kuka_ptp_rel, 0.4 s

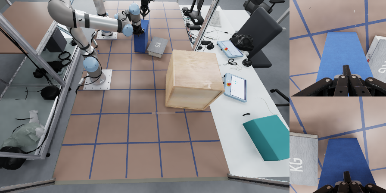R joints 107 -95 114 -120 -72 121, 401 -24 245, 8 37 -93, -98 20 0, 0. L joints -75 -88 -106 -86 70 -61, 458 265 246, -7 -37 -93, 98 -21 0, 1. Camera 421 -1124 993, 3 49 -87, 100 -3 2

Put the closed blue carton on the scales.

R: PTP_REL {A1 0.59, A2 1.06, A3 0.47, A4 -1.71, A5 -0.12, A6 0.61}
L: PTP_REL {A1 -0.57, A2 -0.26, A3 -1.15, A4 1.62, A5 -0.10, A6 -0.60}
L: GRIP(0.3)
